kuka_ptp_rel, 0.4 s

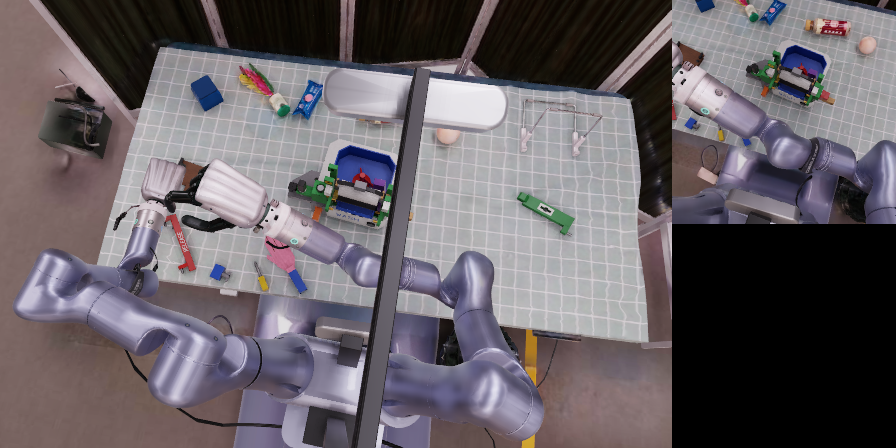R joints 72 -129 73 -101 -68 14 -50, 203 287 488, -55 79 -27, 26 46 85, 20, tips -27 95 108, -47 112 135, -41 79 80, -55 82 68, -71 77 58. L joints -21 -68 1 -87 -116 -68 217, 380 465 101, 21 2 -98, 97 -16 20, 41, tips 11 98 126, 30 128 150, 33 77 94, 46 80 80, 63 78 73. Camera 20 15 1177, 28 4 -96, 14 -99 0

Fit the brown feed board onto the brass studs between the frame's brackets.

R: PTP_REL {A1 -4.64, A2 2.22, A3 -10.23, A4 1.43, A5 -12.71, A6 16.98, A7 6.94}
R: GRIP(26.8)
L: PTP_REL {A1 0.05, A2 -0.22, A3 -0.02, A4 0.03, A5 -0.02, A6 -0.09, A7 0.15}
L: GRIP(48.2)
